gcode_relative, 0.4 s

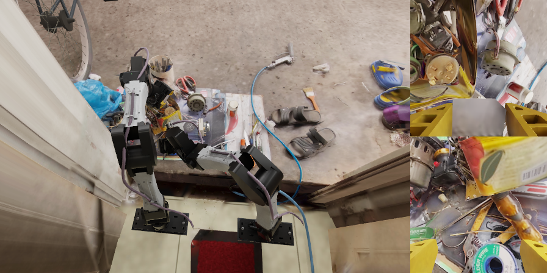R 315 207 93, 60 54 -60, 49 -83 -26, 67. L 457 235 191, 46 -32 -83, 61 -56 56, 41. Camera -132 33 924, 50 3 -87, 9 -100 2

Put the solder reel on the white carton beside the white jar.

T1 G91 G1 X-0.5 Y0.1 Z-0.3 A-0.2 B0.0 C-0.1 S68.3
T2 G91 G1 X26.1 Y18.0 Z-25.6 A14.0 B3.7 C4.9 S0.0
